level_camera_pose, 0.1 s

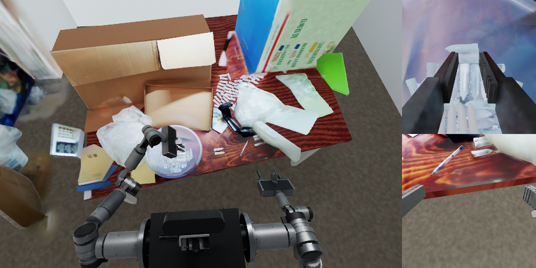R 370 1149 315, -4 62 78, 100 1 4, 92. L -109 1130 448, 46 88 4, 9 1 -100, 20. Camera 1291, 0 90 43, 100 0 0
R593787329496562578600501504092 L473782362546588504509501400020

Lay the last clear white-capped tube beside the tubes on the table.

R592787328496562578600501504092 L453798357545589504510500400020
